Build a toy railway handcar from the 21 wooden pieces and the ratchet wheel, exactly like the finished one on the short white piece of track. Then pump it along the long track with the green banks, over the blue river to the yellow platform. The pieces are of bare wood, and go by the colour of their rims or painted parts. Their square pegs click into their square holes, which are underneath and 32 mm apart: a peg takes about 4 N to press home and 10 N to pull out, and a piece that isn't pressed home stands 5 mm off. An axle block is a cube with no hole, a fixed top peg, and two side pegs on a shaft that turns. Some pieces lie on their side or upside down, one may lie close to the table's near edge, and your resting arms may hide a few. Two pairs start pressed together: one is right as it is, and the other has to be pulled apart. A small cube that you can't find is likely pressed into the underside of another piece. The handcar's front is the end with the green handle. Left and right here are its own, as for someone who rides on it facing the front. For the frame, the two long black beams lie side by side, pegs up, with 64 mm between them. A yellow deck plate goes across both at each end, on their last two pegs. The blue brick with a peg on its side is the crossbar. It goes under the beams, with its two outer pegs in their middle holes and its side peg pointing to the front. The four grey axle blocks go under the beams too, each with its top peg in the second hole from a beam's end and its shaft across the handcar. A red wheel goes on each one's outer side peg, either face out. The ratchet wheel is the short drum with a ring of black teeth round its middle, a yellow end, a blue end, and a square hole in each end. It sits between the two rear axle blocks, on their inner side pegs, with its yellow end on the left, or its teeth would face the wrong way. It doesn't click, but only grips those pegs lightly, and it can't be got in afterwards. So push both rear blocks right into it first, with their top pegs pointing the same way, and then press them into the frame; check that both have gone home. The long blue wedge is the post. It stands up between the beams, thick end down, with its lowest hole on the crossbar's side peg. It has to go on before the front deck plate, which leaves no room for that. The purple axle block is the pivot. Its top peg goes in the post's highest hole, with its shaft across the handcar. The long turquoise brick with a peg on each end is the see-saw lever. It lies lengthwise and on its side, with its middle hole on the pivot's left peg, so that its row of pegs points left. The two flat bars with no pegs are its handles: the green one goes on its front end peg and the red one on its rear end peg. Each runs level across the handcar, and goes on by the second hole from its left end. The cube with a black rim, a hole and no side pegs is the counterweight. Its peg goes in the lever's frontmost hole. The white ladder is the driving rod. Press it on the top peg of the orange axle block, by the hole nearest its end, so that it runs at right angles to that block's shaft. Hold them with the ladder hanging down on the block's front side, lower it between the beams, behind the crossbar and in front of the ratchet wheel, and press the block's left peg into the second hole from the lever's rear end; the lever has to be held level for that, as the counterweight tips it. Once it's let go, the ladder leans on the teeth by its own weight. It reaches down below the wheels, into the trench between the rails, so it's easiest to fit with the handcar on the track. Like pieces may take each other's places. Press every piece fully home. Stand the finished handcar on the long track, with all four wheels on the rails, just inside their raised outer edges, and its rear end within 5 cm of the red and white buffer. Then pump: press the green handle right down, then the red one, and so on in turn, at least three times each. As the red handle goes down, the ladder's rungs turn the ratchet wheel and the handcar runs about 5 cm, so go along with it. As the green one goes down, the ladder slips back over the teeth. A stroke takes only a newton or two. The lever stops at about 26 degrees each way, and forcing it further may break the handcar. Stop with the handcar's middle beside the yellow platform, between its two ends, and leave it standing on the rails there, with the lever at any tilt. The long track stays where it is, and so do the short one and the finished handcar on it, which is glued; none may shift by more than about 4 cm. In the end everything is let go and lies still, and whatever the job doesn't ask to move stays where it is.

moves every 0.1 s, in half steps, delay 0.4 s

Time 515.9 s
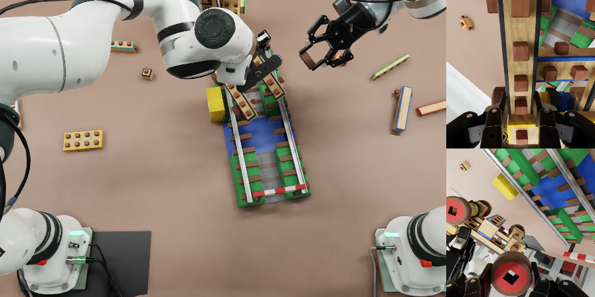C569 R556685385424550458565554446052e633598309 L522693395526585546422547458032e407604308

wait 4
R486508494
R474516486
R462522480
R450526474502498502490
R446526474
R448522478
R456516484504500506490
R466510490504502506490
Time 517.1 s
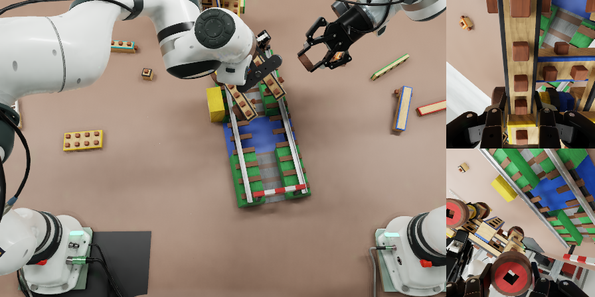C569 R555688384425551458565553446052e632598309 L522693395526585546422547458032e407604308

R470506494502502508490
R472504492502502508490
R470506492502502508490
R472504492502500506490
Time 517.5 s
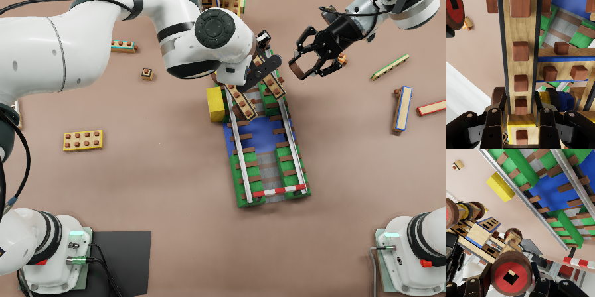C569 R549691381426552458567553448052e631598309 L522693395526585546422547458032e407604308

R472504492502500506490
R472504492502500506490
R474504494500502506490
R474504496500502506490
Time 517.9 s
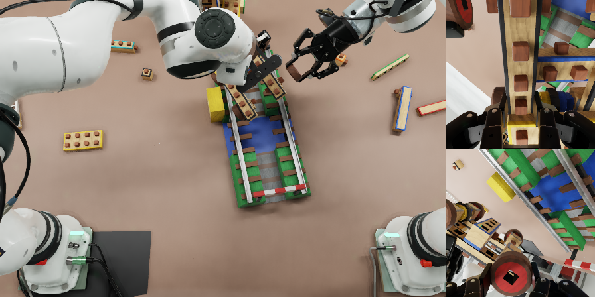C569 R548693380425552459566553448052e631598308 L522693395526585546422547458032e407604308

R476502496500502508490
R478500498500502508490
R480498500502500508490
R480498500502500506490
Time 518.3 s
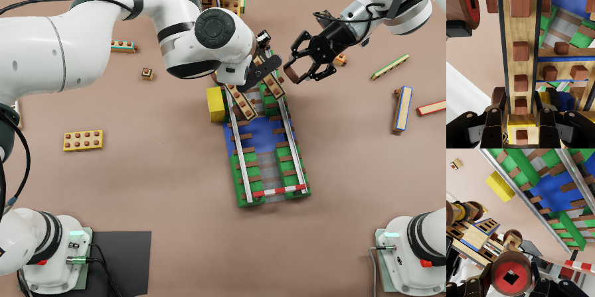C569 R546693379426552458567553448052e630598308 L522693395526585546422547458032e407604308

R480498500502500506490
R484500500
R488502500
R494504500
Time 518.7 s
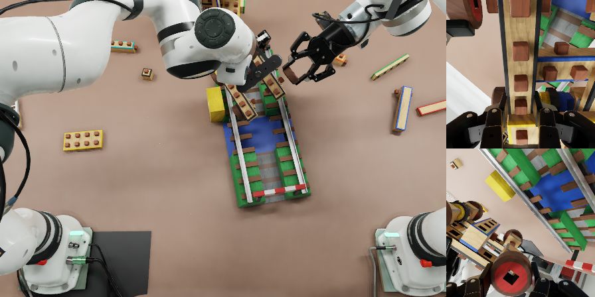C569 R546694379425552459566554448052e630598308 L522693395526585546422547458032e407604308

hold
hold
hold
hold
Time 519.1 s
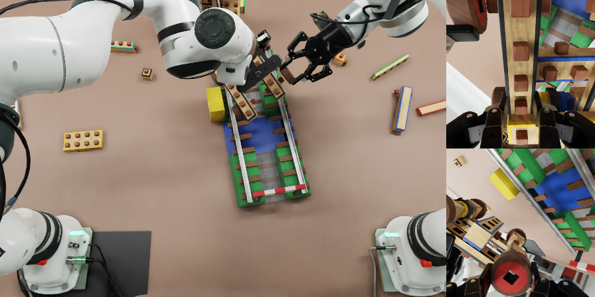C569 R544693378424551459565555448052e630598308 L522693395526585546422547458032e407604308

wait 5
R500498504
R500498504
R500496504
R500496504
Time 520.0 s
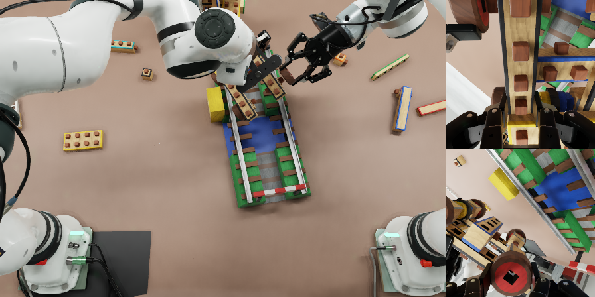C569 R544694378424551459565555448052e630598308 L522693395526585546422547458032e407604308

R498496504
R498496506
R498498504
hold
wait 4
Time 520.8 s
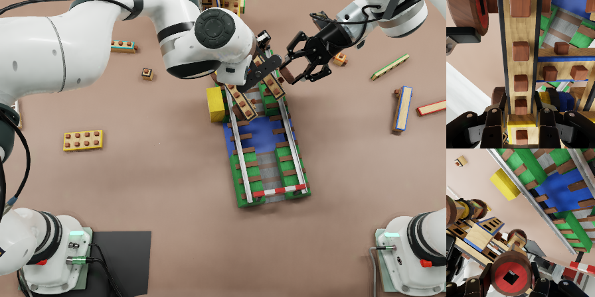C569 R543693379424551459565556448052e630598309 L522693395526585546422547458032e407604308

hold
hold
hold
hold
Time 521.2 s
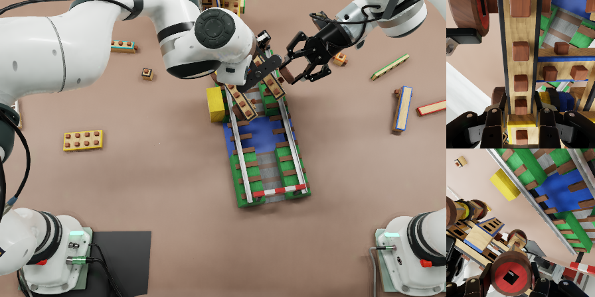C569 R543694379424550459565556448052e629598309 L522693395526585546422547458032e407604308

R498500496
R498500496
R498500494
R498500494
R498500494
R498500496
R498500496
R498500496
R500500496
hold
hold
hold
R500502496
R502502496
R502502496
R502502496
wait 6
R500500500
R498500500
hold
R498500498
R496502498
R496502498
R494502498
R494504498
R494504498
R494504498
R494504498
R494504498
R496504500
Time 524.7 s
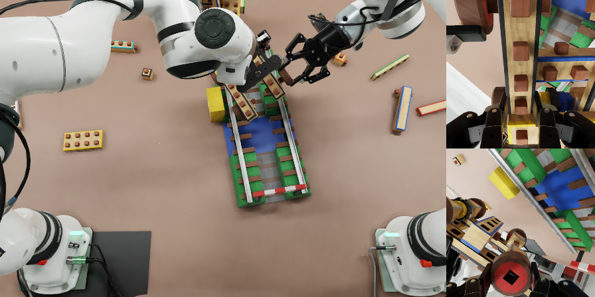C569 R542694378424550458565555448052e629598309 L522693395526585546422547458032e407604308

hold
hold
hold
R494504496 L502498502
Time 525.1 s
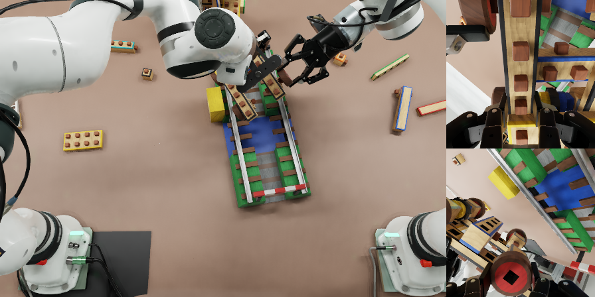C569 R542694377424550459565555448052e629598309 L522693395526585546422547458031e407604308

R488508492 L504494502
R486508490 L506492502502500498490
R486508488498498500490 L510486504
R488506486498496500490 L512482504
R486506484496494500490 L514480504502500494490
R486506484496494502490 L514480504502500494490
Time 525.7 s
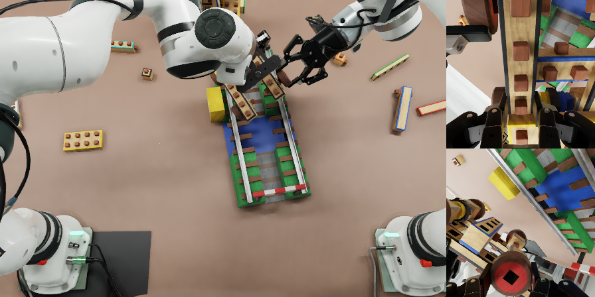C569 R541695377424550459565555448052e629598309 L522693395526585546422546458031e407604308

R486506484496494504490 L514478504502500494490
R486506484496496504490 L514480504502500494490
R486506484498496502490 L514480504502500494490
R488506486 L514480504502500494490
R488504486 L512482504
R492504490 L510486504
R496502494500498500490 L508490504500500496490
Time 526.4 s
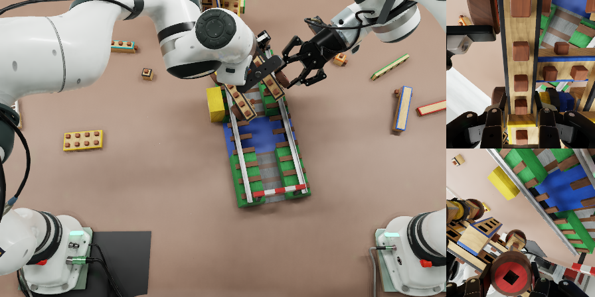C569 R540695377424550459565555447052e629598309 L522693395526585546421546459031e407604308

R498500498 L506494502
R502500502 L504498502
R504498504 L502500502
R508496506 L502502500500500498490
R508496506
R508496506
R508496506
R508496506
R508496506
R508496506
R506496506
R504498506
R504500504 L498504500
R504502504 L498506498
